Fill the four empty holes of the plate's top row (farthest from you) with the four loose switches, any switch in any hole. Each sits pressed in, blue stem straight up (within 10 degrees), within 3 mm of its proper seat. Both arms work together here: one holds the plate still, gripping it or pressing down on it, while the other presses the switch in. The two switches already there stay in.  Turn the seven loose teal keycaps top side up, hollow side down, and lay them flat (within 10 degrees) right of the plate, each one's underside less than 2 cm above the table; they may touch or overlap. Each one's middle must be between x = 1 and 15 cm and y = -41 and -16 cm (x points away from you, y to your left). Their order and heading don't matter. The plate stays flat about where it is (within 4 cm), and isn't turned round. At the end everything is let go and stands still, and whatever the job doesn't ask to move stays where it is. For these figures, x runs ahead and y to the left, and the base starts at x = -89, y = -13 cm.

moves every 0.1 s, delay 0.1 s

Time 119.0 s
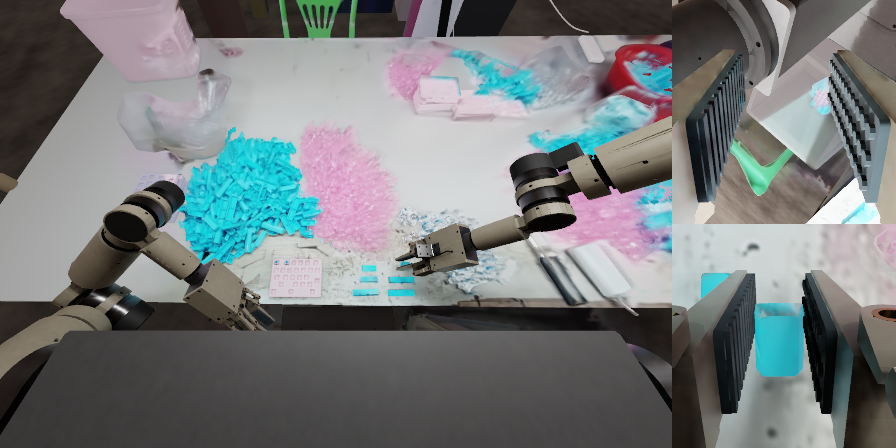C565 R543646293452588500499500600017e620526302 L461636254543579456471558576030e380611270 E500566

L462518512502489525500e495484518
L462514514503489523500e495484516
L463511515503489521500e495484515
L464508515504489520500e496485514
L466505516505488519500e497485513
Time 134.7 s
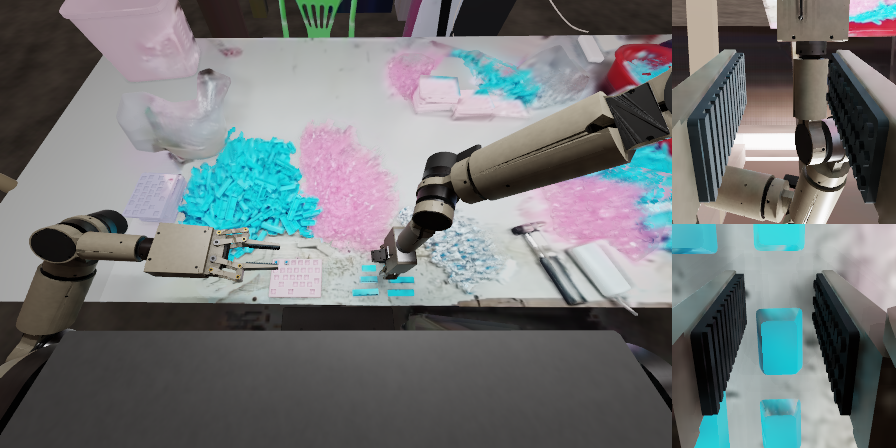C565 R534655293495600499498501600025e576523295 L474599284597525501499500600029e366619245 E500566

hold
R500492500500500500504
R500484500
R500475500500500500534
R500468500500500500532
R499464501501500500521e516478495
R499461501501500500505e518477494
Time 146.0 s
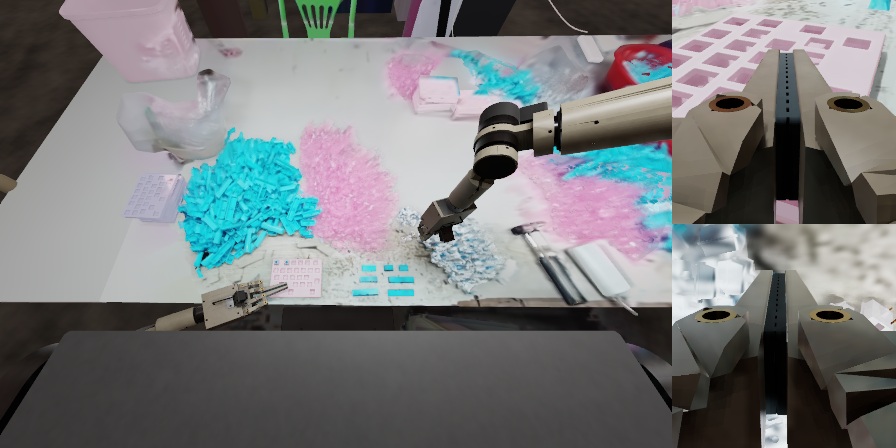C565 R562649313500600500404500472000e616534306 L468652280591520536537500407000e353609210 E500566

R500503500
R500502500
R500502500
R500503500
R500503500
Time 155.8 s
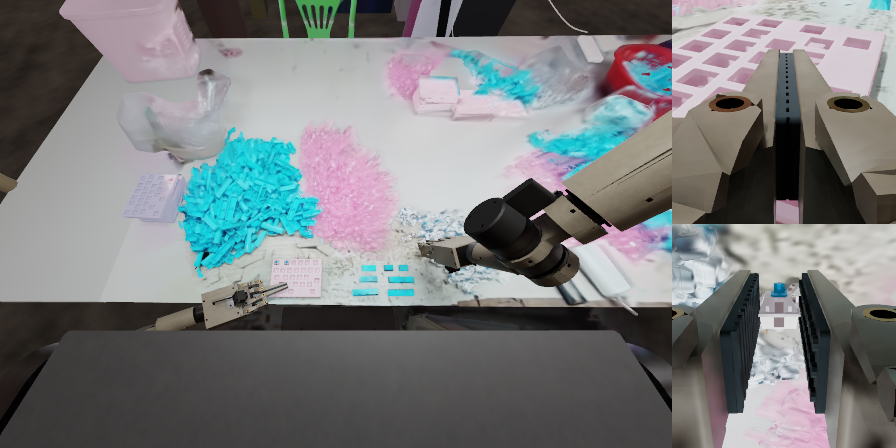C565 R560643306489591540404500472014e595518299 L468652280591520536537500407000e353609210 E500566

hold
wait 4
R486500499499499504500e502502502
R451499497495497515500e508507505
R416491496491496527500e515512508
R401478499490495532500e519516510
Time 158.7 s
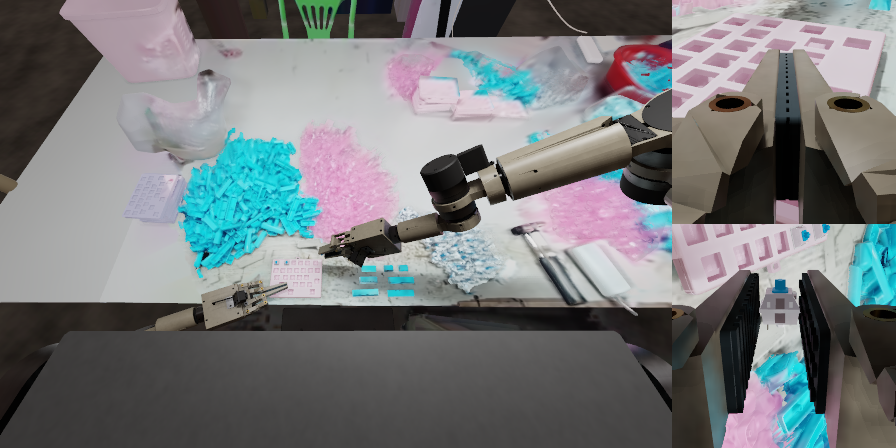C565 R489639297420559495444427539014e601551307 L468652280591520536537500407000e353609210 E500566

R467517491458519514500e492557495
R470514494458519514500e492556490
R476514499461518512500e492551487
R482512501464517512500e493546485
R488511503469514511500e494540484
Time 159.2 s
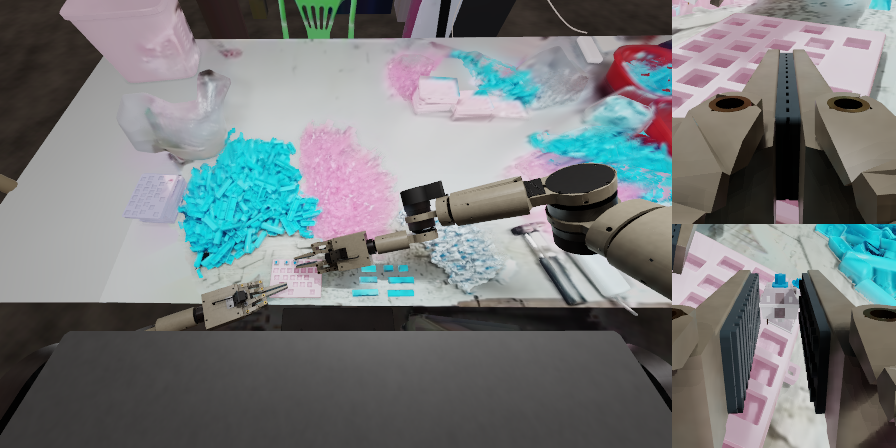C565 R474646295405529492483473595014e597578303 L468652280591520536537500407000e353609210 E500566

R493511504474511509500e495533485
R496508503481508506500e496523488
R498505502490505503500e498513493
R499503501497502501500e499505497
hold
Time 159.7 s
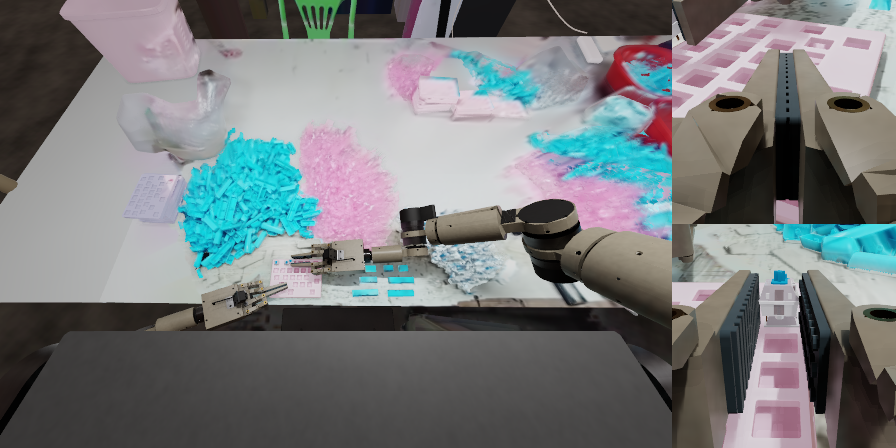C565 R472649296402518497497500600014e595590297 L468652280591520536537500407000e353609210 E500566

hold
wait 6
R502501499501500501500
R503503499
R502504500
R500503501
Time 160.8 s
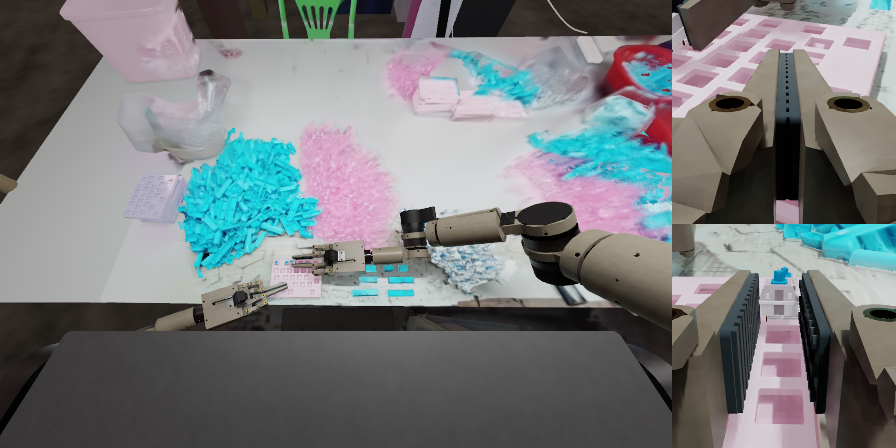C565 R472650296402517498498500600014e595591297 L468652280591520536537500407000e353609210 E500566

R500502500e494496501
R500502500e494496501
R500503500
R500503500
hold
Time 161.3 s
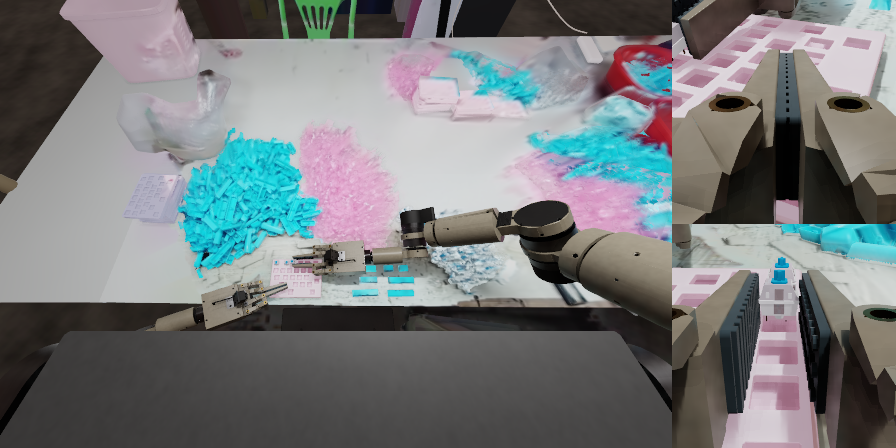C565 R472651296402518498498499600014e593590297 L468652280591520536537500407000e353609210 E500566

hold
R500500499501500500514
R500500499501500500505
hold
hold
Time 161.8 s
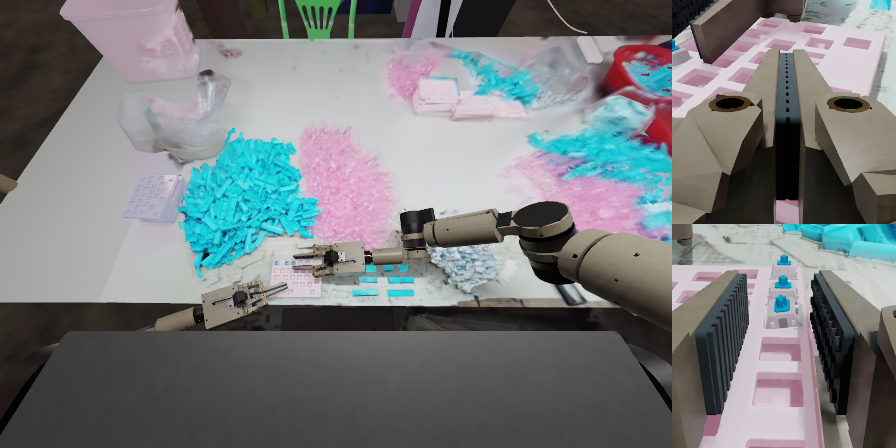C565 R472652296402518498497499600022e593590297 L468652280591521536537500407000e353609210 E500566

hold
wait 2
R499497500
R500494500
R497492500499500499500
R492492500
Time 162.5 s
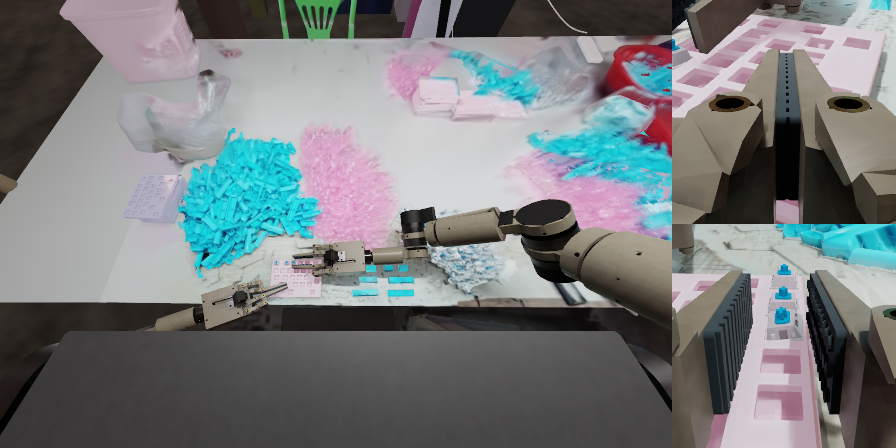C565 R472650296402518498498499600020e594590297 L468652280591521536537500407000e353609210 E500566

R494495500
R499498500
hold
hold
hold
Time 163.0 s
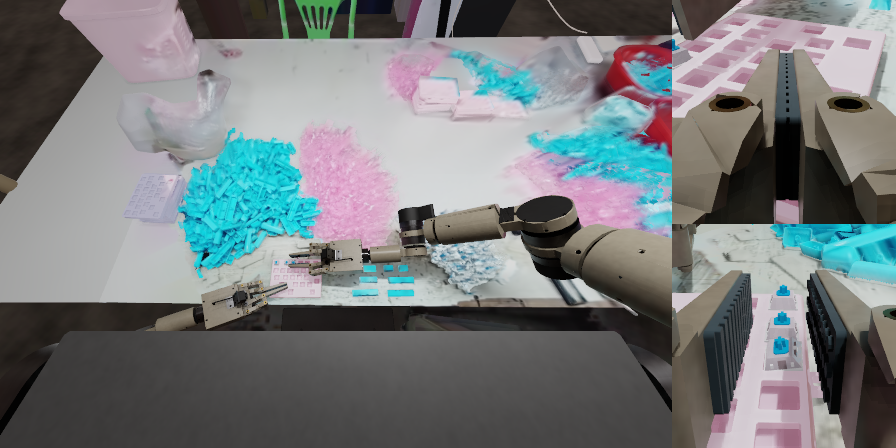C565 R471648296402518498497500600020e593588298 L468652280591521536537500407000e353609210 E500566

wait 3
R500502499499500500492
R500504499499500500492
R500504499500500500495
R500504500
R500504500
R500504499
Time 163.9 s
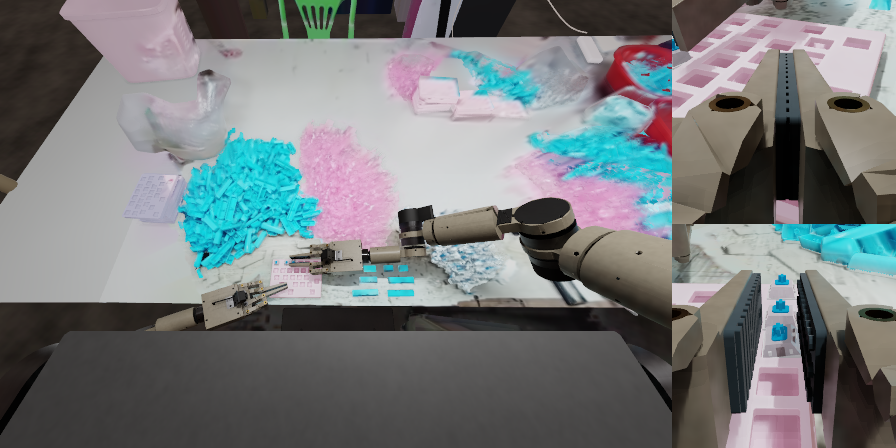C565 R471650296402518498498500600013e593589297 L468652280591521536537500407000e353609210 E500566

R500502499
hold
R500500500499500500492
R500500500499500500492
hold
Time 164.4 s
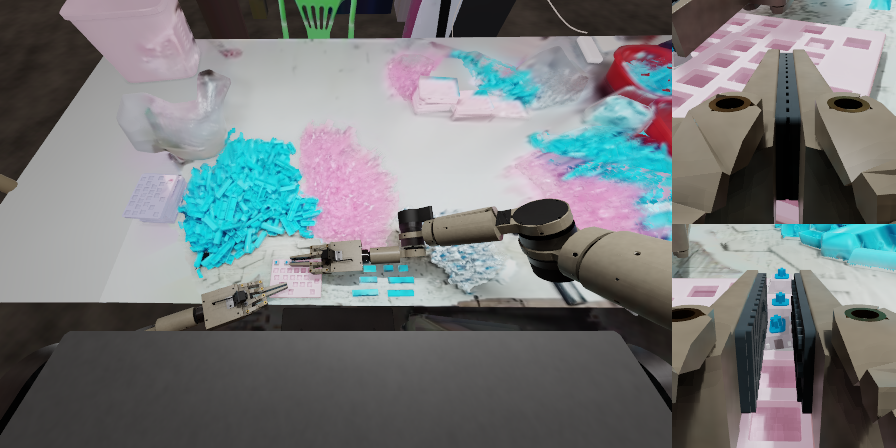C565 R471650296402518498498500600008e593589297 L468652280591521536537500407000e353609210 E500566

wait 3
R500500499
R500499499
R500498499
R500498499e498495502
R500499498e498496502
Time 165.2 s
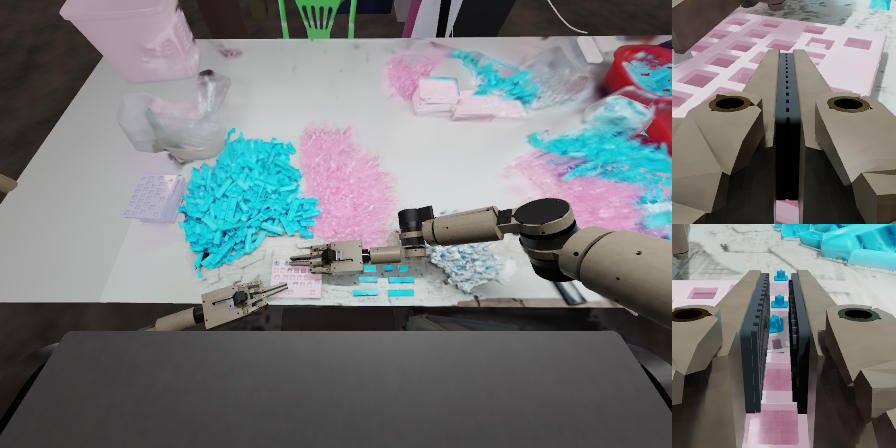C565 R471650296402518498498501600007e593589297 L468652280591520536537500407000e353609210 E500566

hold
hold
hold
R500500500500500500504
hold
hold
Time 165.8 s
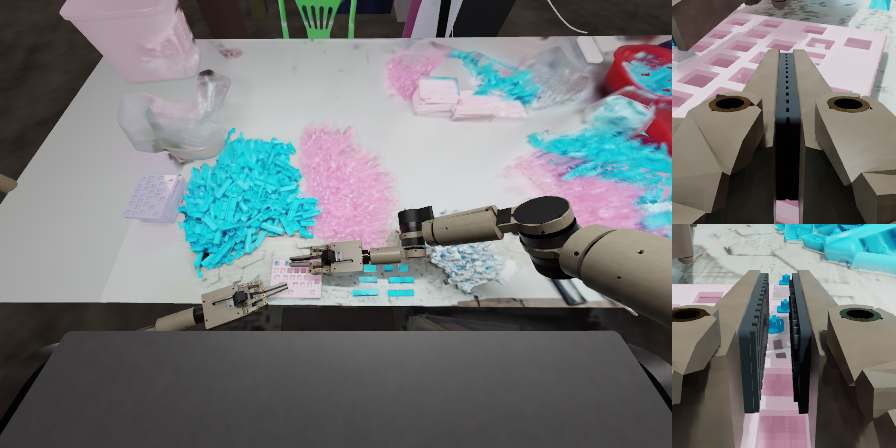C565 R471650296402518498498501600008e592588297 L468652280591520536537500407000e353609210 E500566

hold
hold
hold
R500498500500500500505
R500495500500500500505
R500494500500500500508
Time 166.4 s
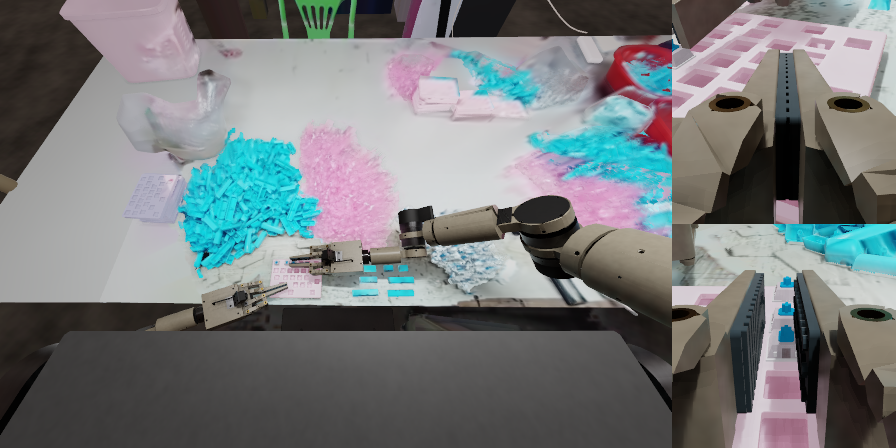C565 R471649295402518498498500600012e592588298 L468652280591520536537500407000e353609210 E500566

R500494500500500500506
R500497500
hold
hold
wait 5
R500501500500500500491
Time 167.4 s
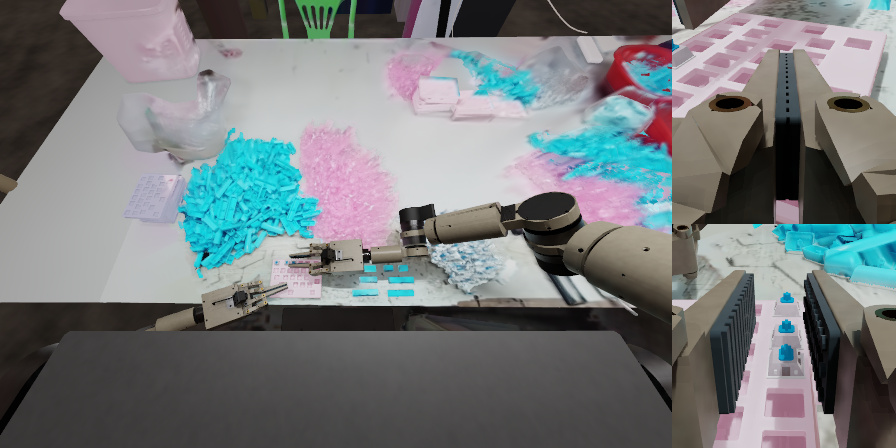C565 R471647295402518498498500600018e593587299 L468652280591520536537500407000e353609210 E500566

R501502500500500500491
R501502500500500500493
R500503501
R500503501
R500502500
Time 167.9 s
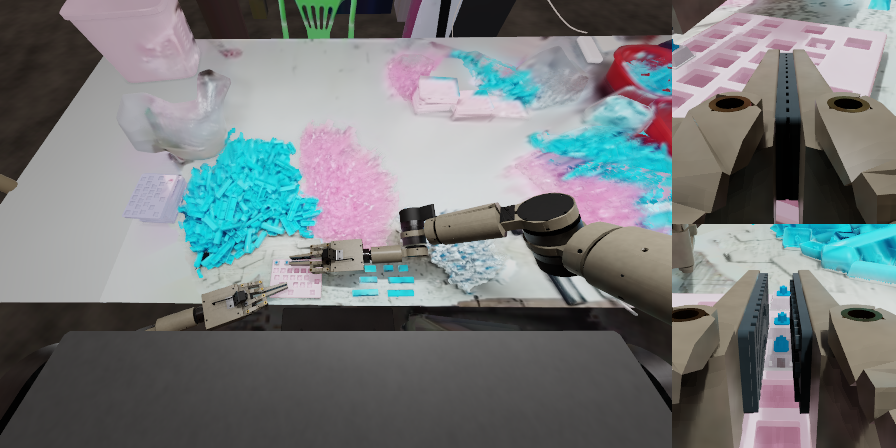C565 R471648296402518498498500600008e593587298 L468652280591520536537500407000e353609210 E500566

R500503500
R501503500
R501502500
hold
R500502500
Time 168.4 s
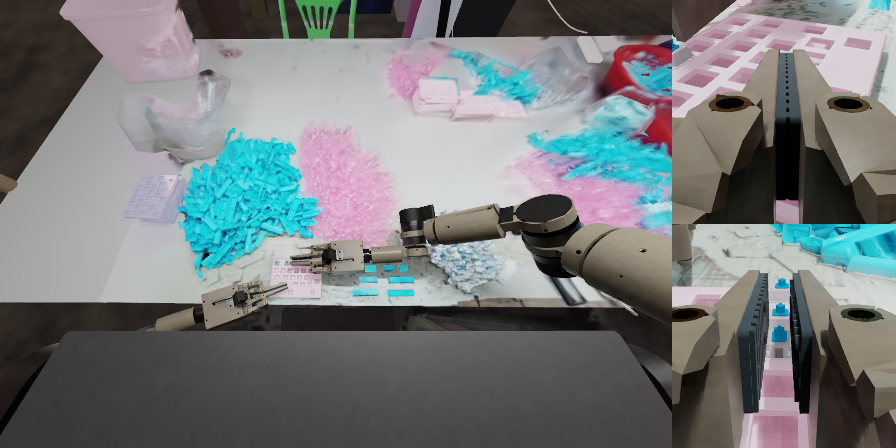C565 R471649296402518498498500600008e593588298 L468652280591520536537500407000e353609210 E500566

R500503500
R500503499
R500503499
R499502500
R499501500
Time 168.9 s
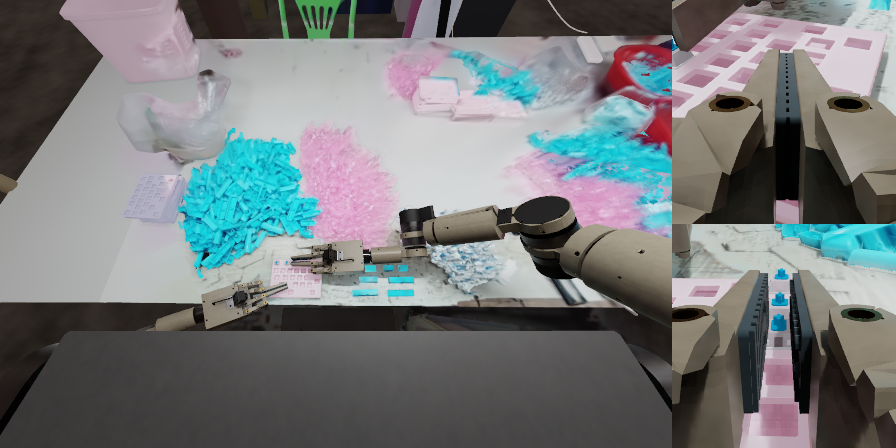C565 R471650296402518498498500600008e592588297 L468652280591520536537500407000e353609210 E500566

R500502499
R500502499
hold
R500502500
R500502500
